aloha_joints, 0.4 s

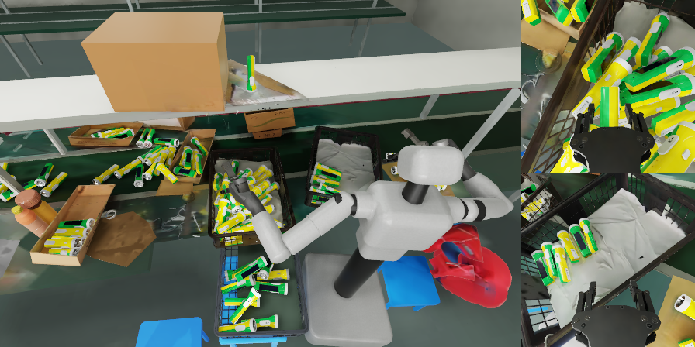R joints 46 59 -36 -112 81 65 6, 452 -133 225, 41 60 -68, 71 -69 -18, 58. L joints 59 52 -68 -94 -67 54 0, 257 726 129, 51 38 -77, 51 -86 -8, 53. Camera -573 515 1195, 67 3 -74, 5 -100 1
[1.031, 0.904, -1.179, -1.648, -1.177, 0.940, -0.004, 0.74, 0.795, 1.030, -0.627, -1.959, 1.406, 1.131, 0.102, 0.80]

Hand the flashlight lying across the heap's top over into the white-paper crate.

[1.066, 0.914, -1.150, -1.632, -1.196, 0.892, 0.007, 0.73, 0.795, 1.030, -0.627, -1.959, 1.406, 1.131, 0.102, 0.80]
